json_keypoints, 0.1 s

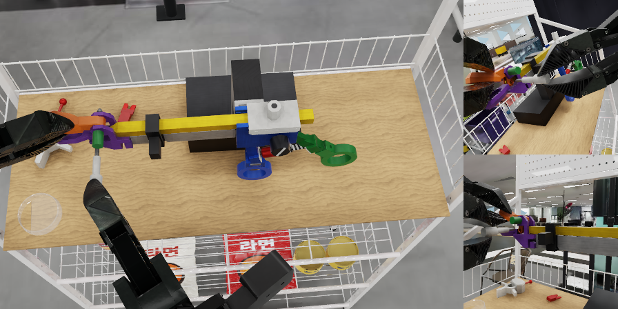R 470 172 211, 87 48 -8, -6 -7 -100, 12. L 540 210 238, 50 -79 -35, 11 47 -88, 12. Camera 239 38 774, 43 -3 -90, -8 -100 0
{"right": {"points": [365.1, 114.4, 221.1, 470.9, 173.1, 226.9, 468.9, 171.0, 195.0]}, "left": {"points": [480.1, 304.5, 281.0, 541.9, 217.3, 224.2, 538.2, 202.1, 252.7]}}

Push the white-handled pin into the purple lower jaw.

{"right": {"points": [368.0, 113.3, 221.4, 473.5, 171.5, 221.4, 472.3, 170.1, 201.4]}, "left": {"points": [480.1, 301.8, 285.8, 541.2, 213.5, 231.3, 538.9, 203.6, 248.5]}}
